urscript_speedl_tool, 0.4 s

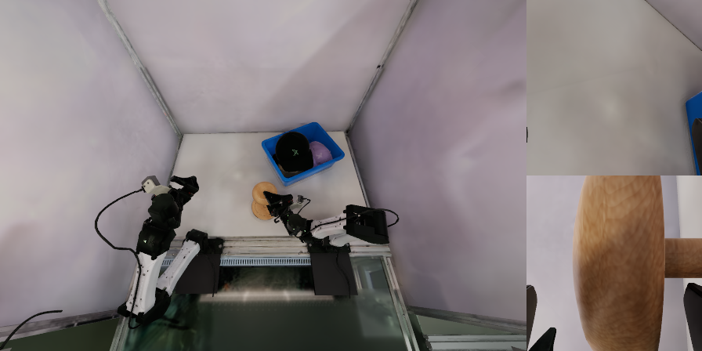R 5 785 352, -43 0 90, 2 100 1, 79. L -321 652 350, -21 22 95, 76 -57 30, 88. Camera 976, -2 86 51, 100 2 0

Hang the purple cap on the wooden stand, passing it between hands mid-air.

speedl(in_tool([0.126, -0.002, 0.029, -0.01, 0.44, -0.35]), a=5) # right
rq_move(24) # right
speedl(in_tool([0.000, 0.000, 0.000, 0.00, 0.00, 0.00]), a=5) # left
rq_move(0) # left
